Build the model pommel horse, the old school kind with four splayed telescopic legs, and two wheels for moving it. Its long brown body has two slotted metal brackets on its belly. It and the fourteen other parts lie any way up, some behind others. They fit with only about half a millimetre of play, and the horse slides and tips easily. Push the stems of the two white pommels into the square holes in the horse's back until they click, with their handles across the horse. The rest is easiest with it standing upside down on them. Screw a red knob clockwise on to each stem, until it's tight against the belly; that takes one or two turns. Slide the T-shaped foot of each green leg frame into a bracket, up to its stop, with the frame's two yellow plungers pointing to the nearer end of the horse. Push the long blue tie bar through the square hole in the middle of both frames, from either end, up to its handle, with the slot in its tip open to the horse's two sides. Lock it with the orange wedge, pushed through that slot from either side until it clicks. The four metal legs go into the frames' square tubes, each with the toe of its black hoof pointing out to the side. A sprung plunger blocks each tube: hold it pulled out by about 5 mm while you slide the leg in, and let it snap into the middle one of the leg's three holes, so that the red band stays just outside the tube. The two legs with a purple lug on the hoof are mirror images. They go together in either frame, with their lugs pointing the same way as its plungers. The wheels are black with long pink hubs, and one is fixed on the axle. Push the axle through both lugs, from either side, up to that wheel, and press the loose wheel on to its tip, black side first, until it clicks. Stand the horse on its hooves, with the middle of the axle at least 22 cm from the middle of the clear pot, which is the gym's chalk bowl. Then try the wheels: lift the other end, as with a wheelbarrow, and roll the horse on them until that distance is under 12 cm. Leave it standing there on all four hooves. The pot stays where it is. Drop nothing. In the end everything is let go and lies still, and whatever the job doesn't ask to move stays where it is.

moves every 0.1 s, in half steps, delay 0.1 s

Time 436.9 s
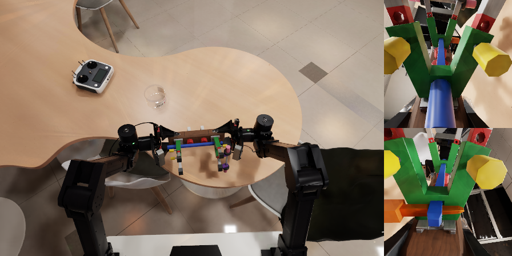C562 R518693346400501497498402519052 L485693343598508519496598479053

R486474531584500509490 L487472533585500507490
R486470531585500507490 L486468534585500507490
R486470531584500509490 L487468533585500507490
R484464530582500507490 L487462533582500507490
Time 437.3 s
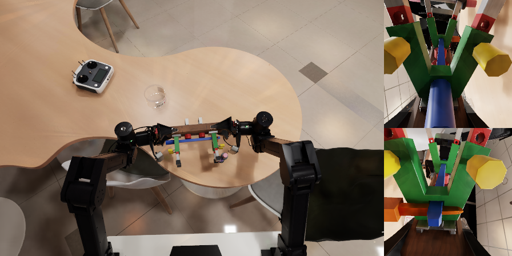C562 R516689352400498496503405469052 L483689349598502522491596528053

R485456529581502509490 L489456531580500506490
R485456529579502508490 L489456531578500507490
R485466529576502509490 L487466530576500506490
R485478529572502508490 L487478530572498505490
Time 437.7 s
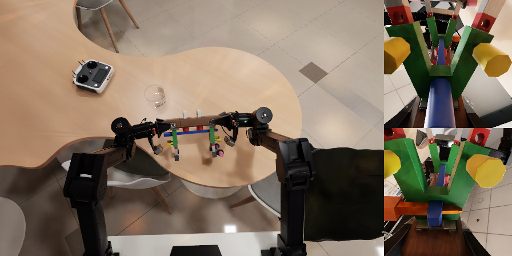C562 R514683357400496495506425434052 L482684354598497521488576564053

R486486527569500508490 L488484528569498506490
R486490527566500509490 L489490527566498506490
R486494524565500508490 L488492525563498507490
R486498520558502508490 L489496524557500505490
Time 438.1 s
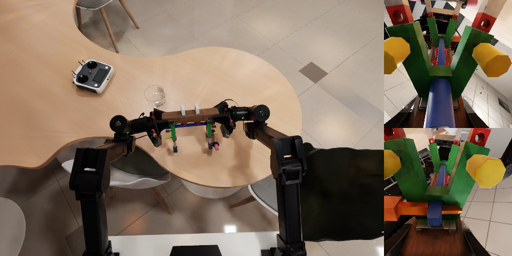C562 R512682363400495492510461408052 L480683360598493519486541590053

R486498520553502507490 L489498524554498503490
R486502520549500507490 L490502522549498502490
R486502520546500507490 L490502522545496502490
R489502517535500505490 L489502519535498502490
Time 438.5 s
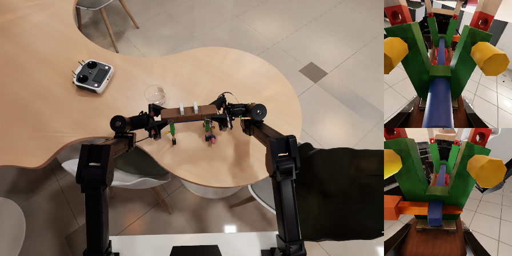C562 R511684367401494490511489401052 L478685364598491516486513598053

R488502514527502504490 L490502518526498501490
R489500512517500504490 L492500516516498498490
R489502512511500502490 L492502516508496498490
R493498507506502502490 L494498513
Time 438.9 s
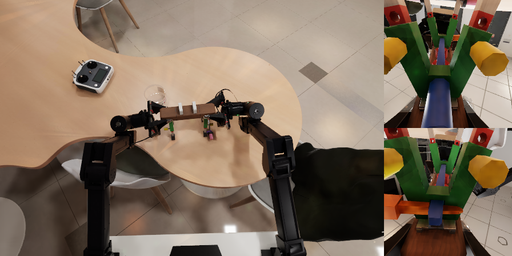C562 R510686370401494489511498401052 L477687367598490514486503599053

R495492504 L496492509
R496486502505502503490 L497488508504496498490
R496486502505502503490 L498486506505496496490
R496484502505502503490 L498486506504496498490
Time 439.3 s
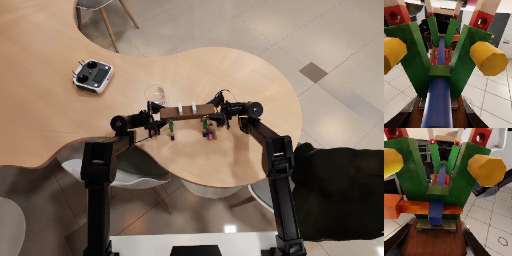C562 R509687370401495489511498401052 L477688367599491514486504599053

R496486502505502503490 L497486508504496498490
R496486502 L497488508
R496488502 L498490506
R496490502 L498492506
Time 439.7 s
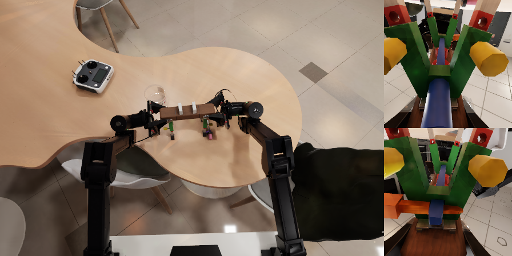C562 R510687370401494489511499401052 L477687367599491514486503599053

R496492502 L498492506
R496494502 L498494506
R496494502 L498496506
R496494502 L498496506
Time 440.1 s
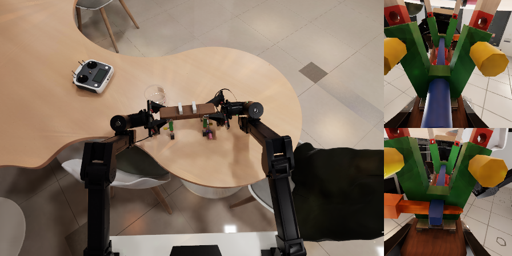C562 R509686370401494489511500401052 L477686367599491514486502599053

R496496502 L498496506
R496496502 L498498506
R499496502 L498498506
R499496502 L498498506
R499496502 L498498506
R499496502 L498498506
R498496503 L498498506
R499496502 L498498506
R499496502 L498498506
L498498506
R499500502 L498502506
R499506502 L499506504
R499508502 L499508504
R499512502 L501510506
R499514502 L501514506
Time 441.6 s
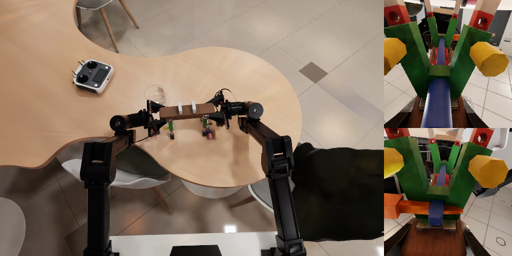C562 R509686370401494489511500401052 L477686367599490514486501599053

R501514503 L500514507
R499512502 L500512507
R499508502 L501508506
R499506502 L501506506
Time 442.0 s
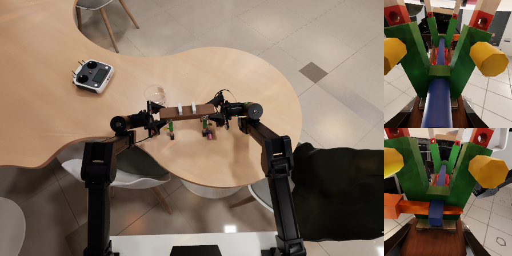C562 R509687370401494490510500401052 L477688367599490514486502599053

R499506502 L498506506
R501506503 L498506506
R499506502 L501504506
L499502504
L498502506
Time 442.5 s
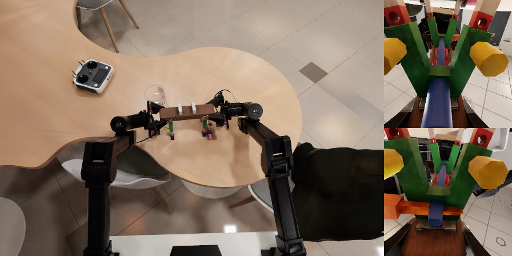C562 R509687370401494490510500401052 L477688367598490514486502599053

L498502506
L499502504
hold
hold
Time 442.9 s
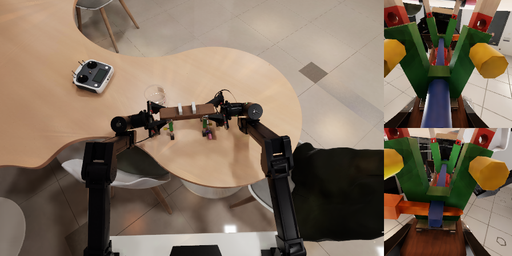C562 R509687370401493490510500400052 L477688368598490515485502599053

hold
R501502498501498498532 L500500500500500500532
R501502498501498498532 L500500500500500500532
R507512493499494494523 L507512471502518511522
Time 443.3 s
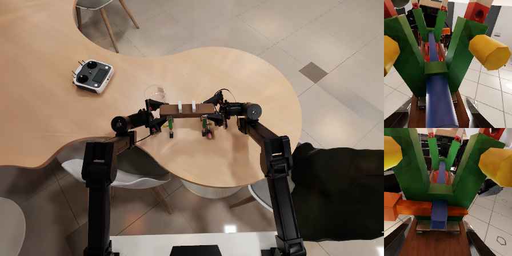C562 R506685370401490491509502400078 L475685374594482528472505596079

R518518498496496492505 L517524451504530519505
R518516498496496492500 L515526452504530519500
R509510497496496495500 L513524456503526517500
R501500496 L510520463503522514500
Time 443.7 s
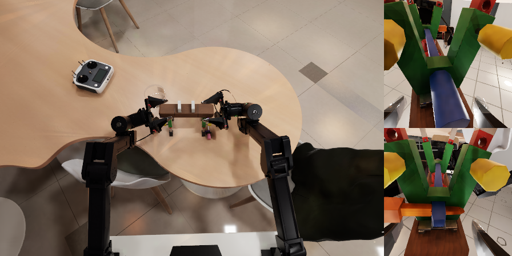C562 R509688370401493490510501400082 L476686372596484524477503597083

R504500498501502498500 L504518469498516513500
R509504501498508499500 L495516475497510512500
R515494506501514498500 L487508479495504511500
R522484510504518501500 L482500483493500510500
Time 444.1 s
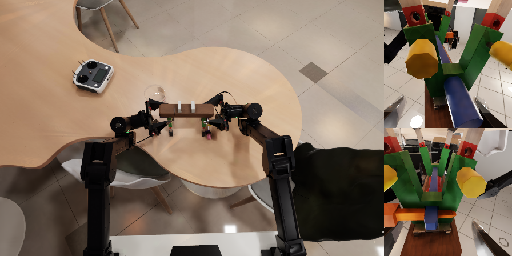C562 R510689369400494493507498400082 L474688369597488523478505597083

R525486512506522502500 L480500484486500510500
R527490511503522502500 L479500485481498506500
R529490510504524501500 L475500483471498504500
R531488511504526501500 L475500483466496501500
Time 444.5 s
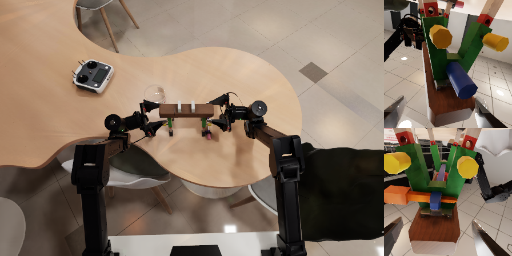C562 R515688370400494506494498400082 L469687369595494531471517594083

R531488511504526501500 L476500481456496497500
R529488510504526501500 L476500481450496492500
R520490506504516501500 L488500482466502494500
R510490507504508501500 L498500484483508496500
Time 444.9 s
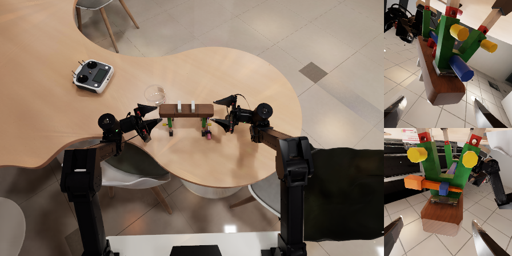C562 R520687372402494520480499402082 L464687368592499540464541584083

R503492502 L507500483494512501500
R502492501 L508500481497512501500
R502492501 L508498481499512502500
R502492501 L508496481502512501500
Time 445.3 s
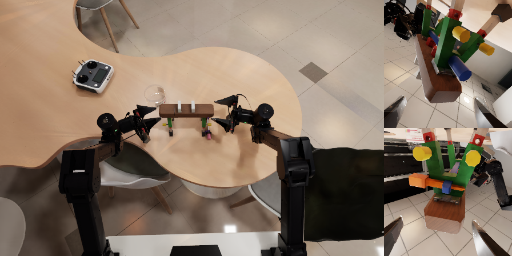C562 R520687372402494520480499402082 L464687368592499540465544583083

R502492501 L506498485502510501500
R502496501 L505498489502506501500
L503498495
hold
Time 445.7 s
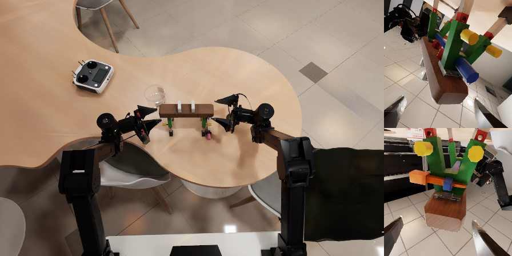C562 R520686372402494521479500402082 L465687366593499536468543584083

hold
hold
L477500499487500498491
L450500500475498495491
L453502509447496486494
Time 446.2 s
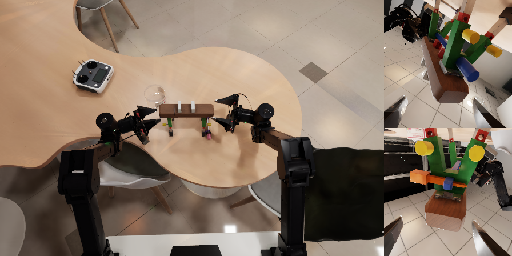C562 R520686372402494521479500402082 L461687366593501536468548582076

L475508519425498478500
L498508521415500476500
L499508519413498475500
L499512516410498475500
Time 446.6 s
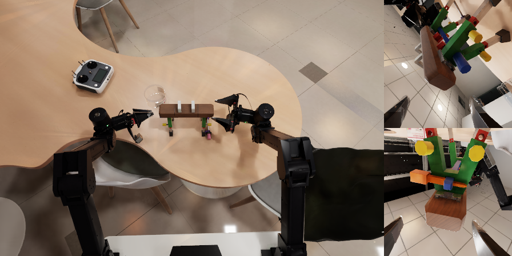C562 R520686372402494521479500402082 L458688369593505536476583550075

L497506515412496474500
L499506512410496475500
L499506509409496474500
L501504506409494474500
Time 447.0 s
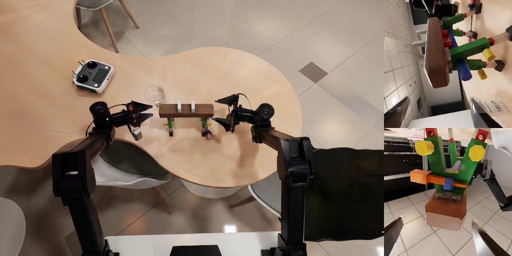C562 R520686372402494521479500402082 L458688371593510535489599499075

L501504503409494474500
L502502501410494475500
L504500498410494475500
L503502495412494476500
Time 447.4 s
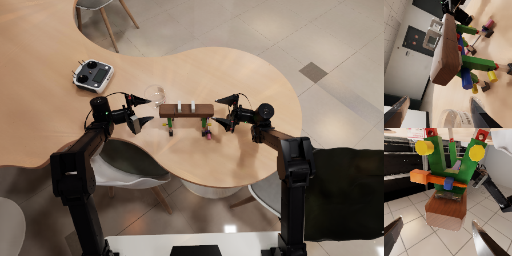C562 R520686372402494521479500402082 L458687372593515533505585448075

L503500492414494478500
L504498491418494478500
L503500488420494479500
R523480491 L505498486421492480500
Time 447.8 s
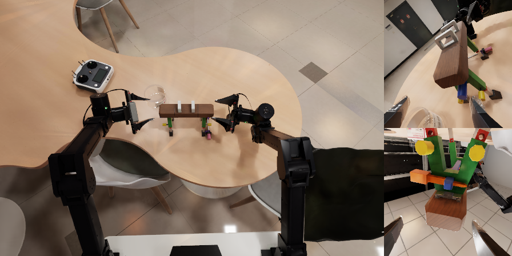C562 R520686372402494521479500402082 L458685372594519530517550415075

R545460484 L506498485421492480500
R557446476 L511500488429494480500
R556446471 L514498490438494484500
R542462470 L528504498462498489500
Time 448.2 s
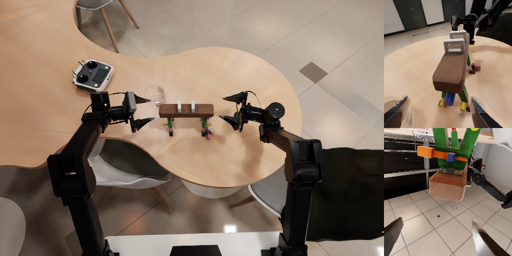C562 R530677369403493522477502403082 L459684370594521527526508404075

R530472474497494498500 L541512504480500494500
R514488483497496498500 L532510507492500497500
R504498491 L511510505
R499504494 L498508503
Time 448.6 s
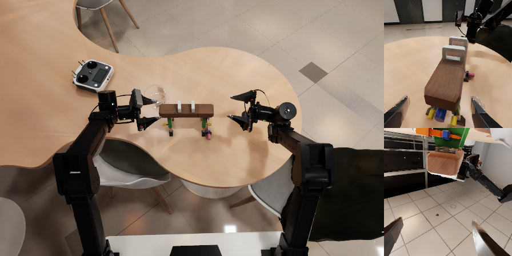C562 R534673366403494521478502402082 L465684370595521525525500403075

R498504496 L496508502
R498504496 L497508501
R498504496 L497508501
R498502496 L497506501
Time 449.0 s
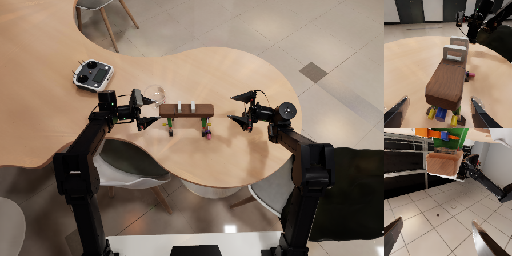C562 R534674366402494521479501402082 L465685371595521525526500403075

L499504502
hold
hold
hold
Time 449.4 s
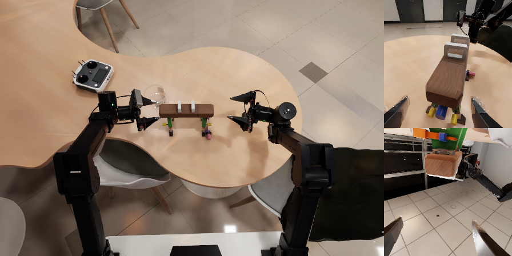C562 R534674366402494521479501402082 L464685371594521525526499403075

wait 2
L510500500502506497500
L523502499502512494500
L531502497500516493500
L536502493500518493500
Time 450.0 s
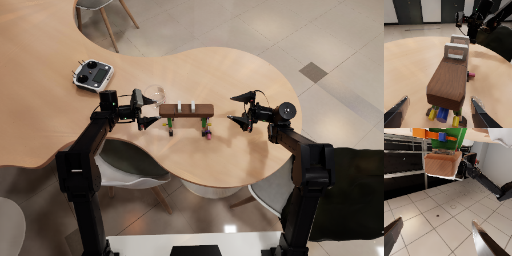C562 R534674366402494521479501402082 L467686372596519521522499402075

L532500493499518494500
L531502494499518494500
L527502492499516494500
L526504491499514494500
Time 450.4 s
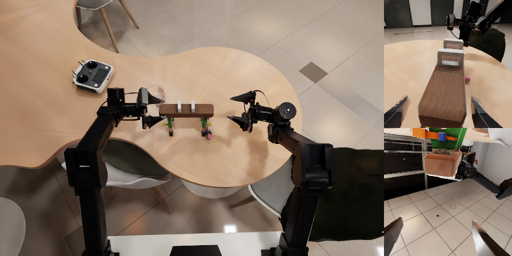C562 R534674366402494521479501402082 L472686372598516512512498401075

L522500493501512496500
L519498494501510496500
L512498493499508497500
L506498495
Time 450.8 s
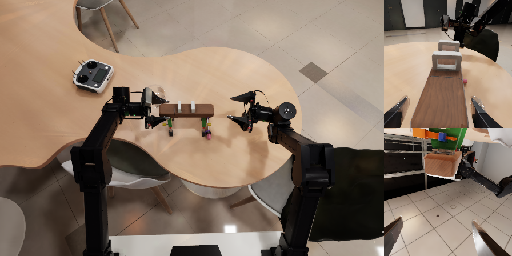C562 R534674366402494521479501402082 L475687371599514506507499400075

L503500492
L502498494
L503498495
L503498495
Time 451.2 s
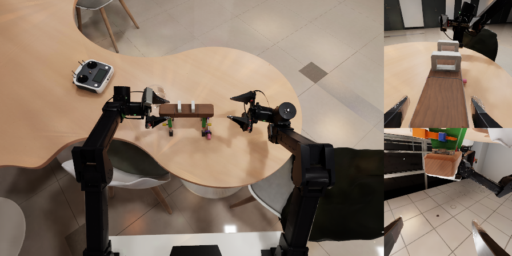C562 R534674366402494521479501402082 L475687371599514506506499400075

L502498497
hold
hold
hold
